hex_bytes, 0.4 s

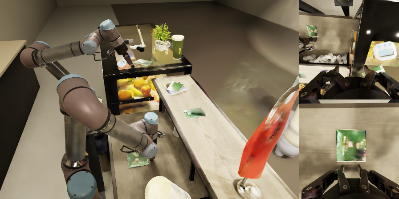R 14 1005 820, 0 100 0, -21 0 98, 50. L -112 595 1243, 45 88 13, -28 1 96, 88. Camera 1019, 0 58 82, 100 -1 0

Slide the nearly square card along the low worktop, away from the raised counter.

8067FE8358008008006F0800800800800800800000
